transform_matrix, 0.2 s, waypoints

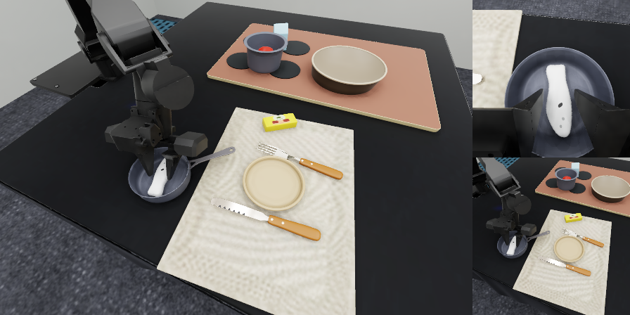R 385 -260 25, 12 -51 -85, -99 -15 -5, 40. Camera 621 -394 374, -25 53 -81, 92 40 -2
matrix: 0.102 -0.987 0.124 0.385 -0.845 -0.152 -0.512 -0.260 0.525 -0.053 -0.850 0.025; gripper: 0.040

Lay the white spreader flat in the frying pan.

matrix: 0.105 -0.986 0.126 0.383 -0.847 -0.156 -0.509 -0.261 0.521 -0.053 -0.852 0.043; gripper: 0.043
